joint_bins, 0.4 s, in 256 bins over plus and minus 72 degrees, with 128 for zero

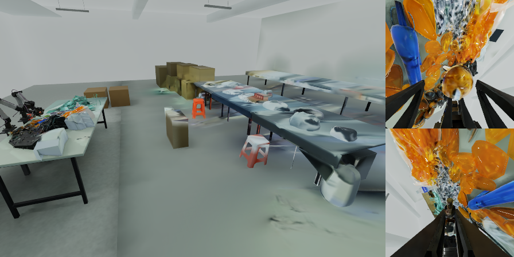R joints 27 75 31 11 4 107, 339 -70 141, 79 32 -53, -57 4 -82, 16. L joints -38 84 36 17 -4 -106, 332 -11 136, 72 -47 -51, 54 -7 84, 90. Camera 1726 -3287 1052, 27 88 -39, 95 -30 0

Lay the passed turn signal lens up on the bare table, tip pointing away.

128 128 128 128 128 128 0 128 132 130 130 128 128 255
